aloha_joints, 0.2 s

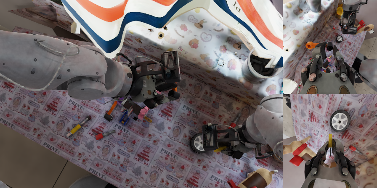R joints 22 -84 -74 -73 -26 -51 -10, 364 -150 70, -37 15 -92, 88 38 -29, 11. L joints -38 -44 57 -118 -9 -3 2, 398 71 250, 33 -69 -64, -85 -52 12, 19. Camera 202 52 1030, 20 11 -97, 46 -89 0
[-0.668, -0.775, 0.998, -2.068, -0.165, -0.055, 0.034, 0.16, 0.376, -1.472, -1.285, -1.283, -0.447, -0.894, -0.176, 0.09]

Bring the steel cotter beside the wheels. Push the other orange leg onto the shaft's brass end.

[-0.632, -0.724, 1.041, -2.036, 0.029, -0.148, 0.172, 0.00, 0.410, -1.518, -1.338, -1.328, -0.191, -0.886, -0.055, 0.00]
